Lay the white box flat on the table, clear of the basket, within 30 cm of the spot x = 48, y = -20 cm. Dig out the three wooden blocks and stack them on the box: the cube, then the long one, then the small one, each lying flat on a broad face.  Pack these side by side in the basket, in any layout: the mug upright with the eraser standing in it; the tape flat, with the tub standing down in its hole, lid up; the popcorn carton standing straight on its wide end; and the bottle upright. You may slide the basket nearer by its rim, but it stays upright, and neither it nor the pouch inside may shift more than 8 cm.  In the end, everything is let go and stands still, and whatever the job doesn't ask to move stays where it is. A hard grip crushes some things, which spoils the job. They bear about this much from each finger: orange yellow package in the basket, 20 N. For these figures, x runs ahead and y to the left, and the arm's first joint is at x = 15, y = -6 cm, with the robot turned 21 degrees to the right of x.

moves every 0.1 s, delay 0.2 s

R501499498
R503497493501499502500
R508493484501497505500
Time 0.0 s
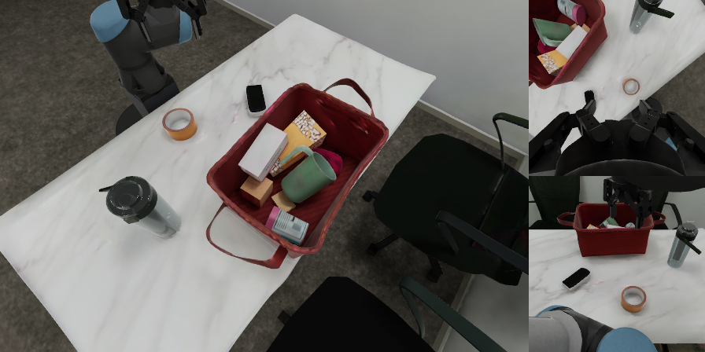C563 R454572367500600498400499491085

R514490473502494509500
R522488462503492512500
R531488451503489516500
R542491441503487519500
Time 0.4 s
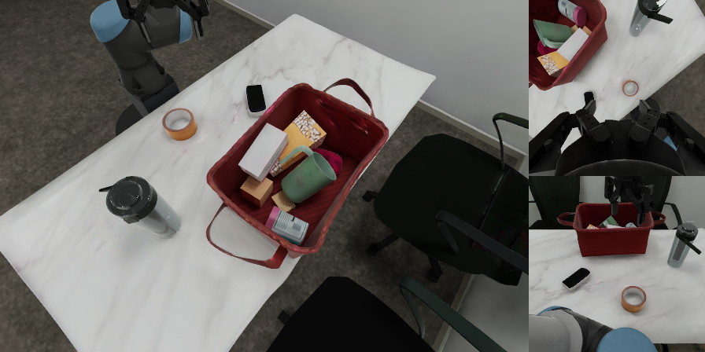C563 R457570361494600499401494487085

R553496433503485521500
R565504428503483523500
R578514425502482525500
R589526426501480526500
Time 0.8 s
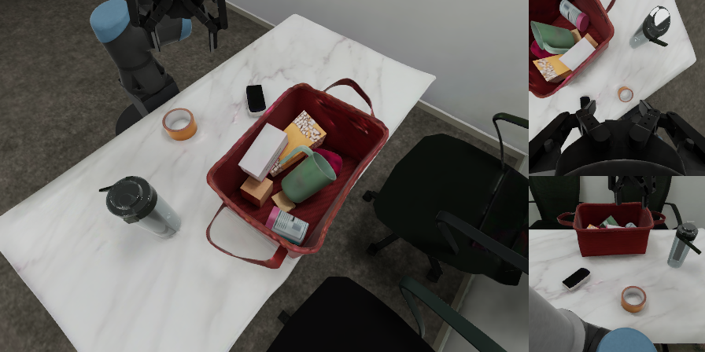C563 R466568348480598500405480477085

R599538430500479527500
R579534449500483521500
R583544455499483521500
R586552462499482521500
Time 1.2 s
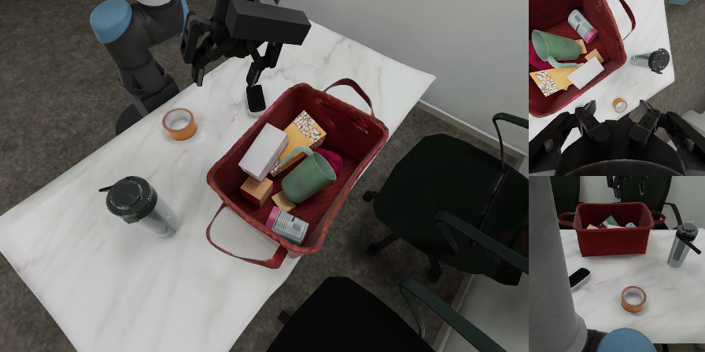C563 R486573330460592496416462462085

R593563466498481522500
R597571472497479522500
R595576480497480521500
R587575488497481519500
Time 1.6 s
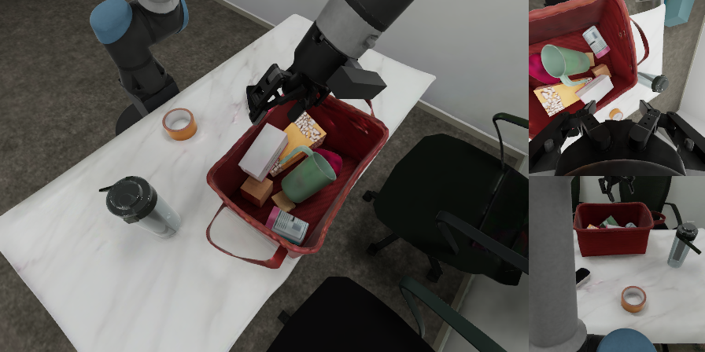C563 R510587319445582486432446450085

R575570494497483516500
R561560499497486513500
R544546501498490510500
R528531502499493507500
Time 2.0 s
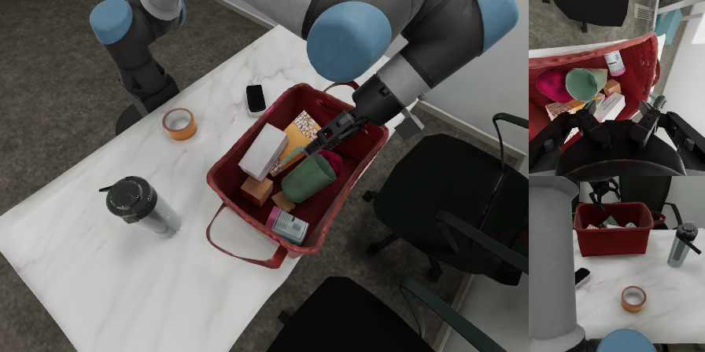C563 R529603317437574476448437443085

R516519502500496504500
R508511502500498503500
R503506502
R501504501
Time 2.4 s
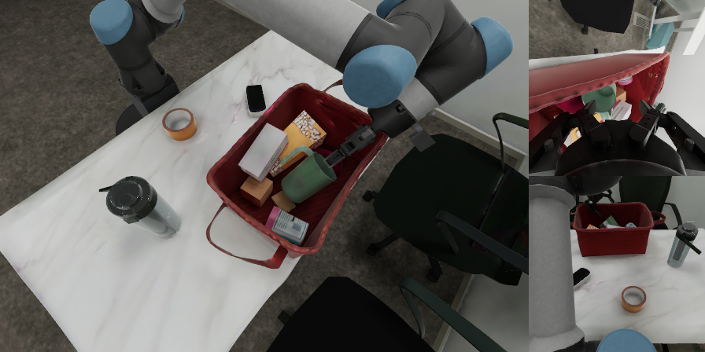C563 R534608317435571473453434441085

R500503501
R500503501
R500502501
hold
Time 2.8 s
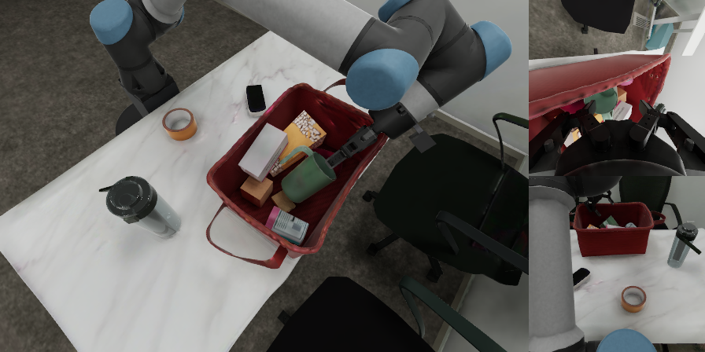C563 R534609317435570472454434441085

hold
hold
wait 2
R499500499500500499460
R498501499500500499460
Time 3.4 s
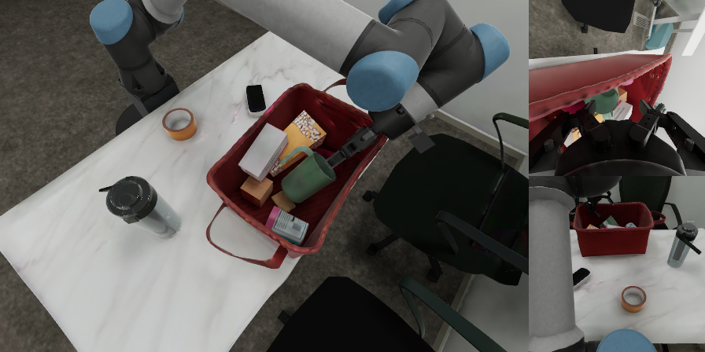C563 R534609317434570472454434441085

R498502499500500499460
R497501499
R496501499500500499460
R496500499500500499470
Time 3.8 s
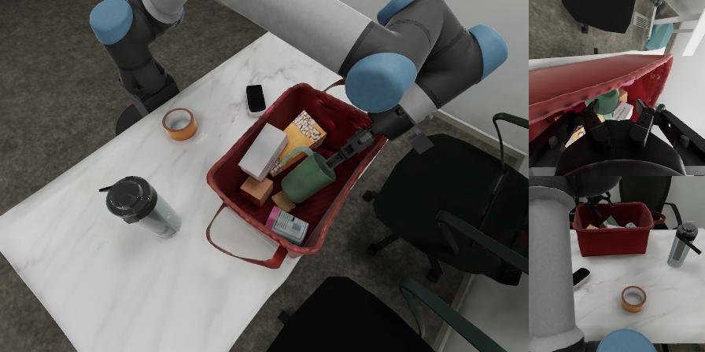C563 R534610317435570472454434441057

R496500499500500499482
R496500498500501499482
R494501498500501499491
R493503497
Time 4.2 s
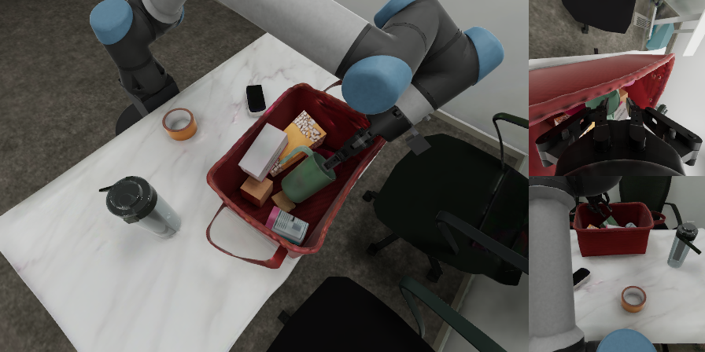C563 R533611317435571472454434441028

R492504497
R492504496
R492504496
R492503496
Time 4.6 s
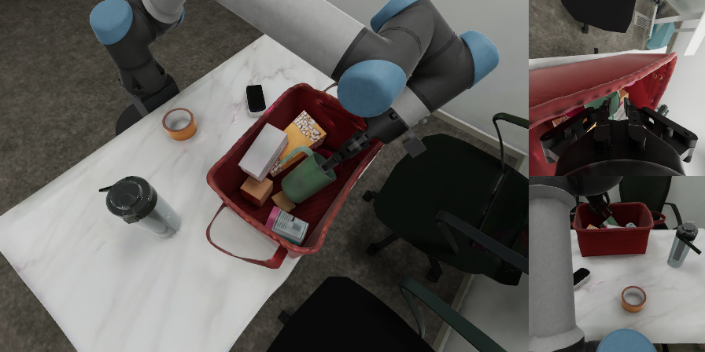C563 R532613316435571473453434441026

R492503497
R493502497
R493501497
R494501497
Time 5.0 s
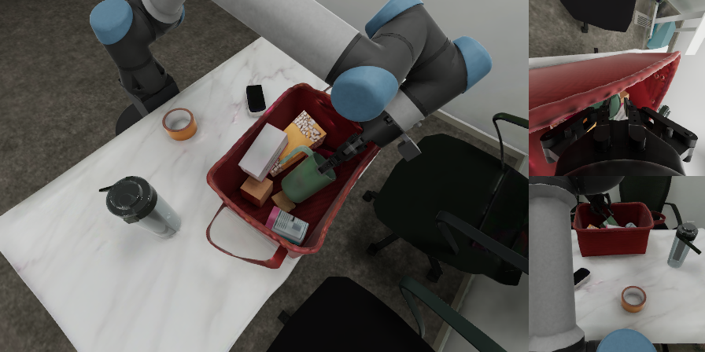C563 R530615316435571473453434441026

R495500497
R495500497
R495500497
R495500498
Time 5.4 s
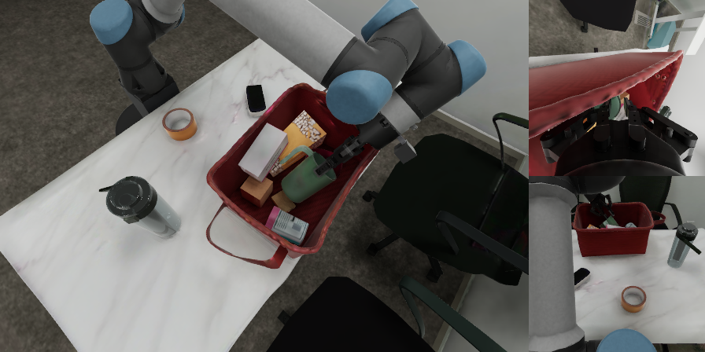C563 R529616315435571473453434441026

R496499498
R496499498
R496499498
R496499498
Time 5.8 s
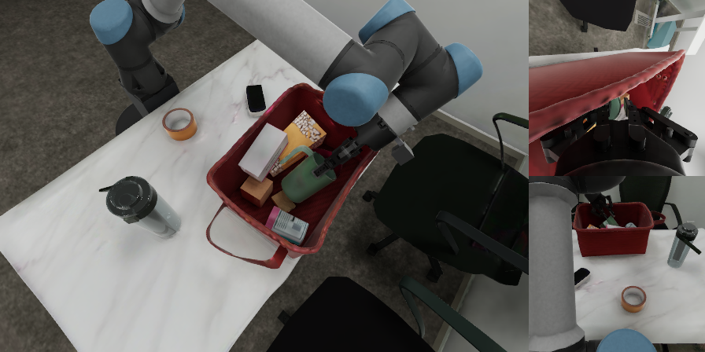C563 R529616315435571473453434441026

R496499498
R496499498
R496499497
R496499497
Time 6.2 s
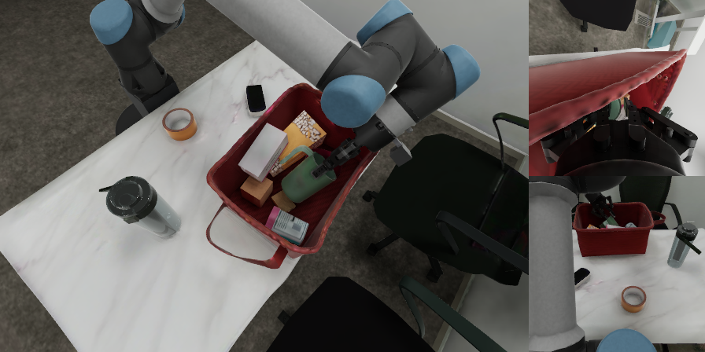C563 R528617315435571473453434441026

R497498498
R497498498
R498497499
R498497499
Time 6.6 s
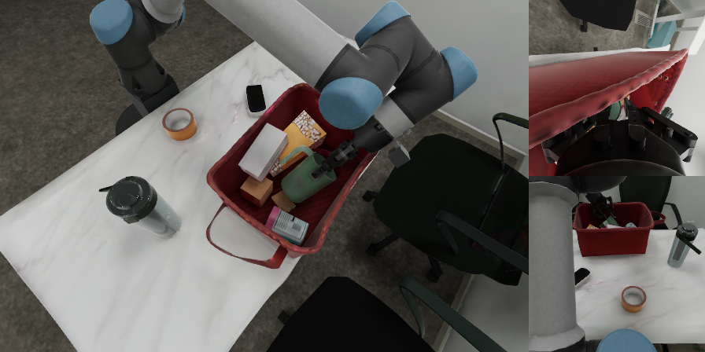C563 R528618314435571473453434441026

R498497499
R499497499
R499498499
hold
